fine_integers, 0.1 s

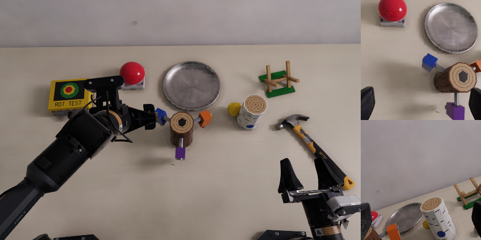R 185 -281 240, 99 13 3, 13 -91 -40, 100. L 307 119 267, 57 -15 -81, -4 -99 15, 95. Camera 1 1 876, 43 0 -90, -2 -100 0
18490,-28066,23959,-19394,2733,-19354,9960,30706,11855,26682,28421,99,8988,9525

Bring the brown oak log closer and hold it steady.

18490,-28067,23958,-19394,2733,-19354,9960,31296,8589,25499,29001,-167,8249,9508
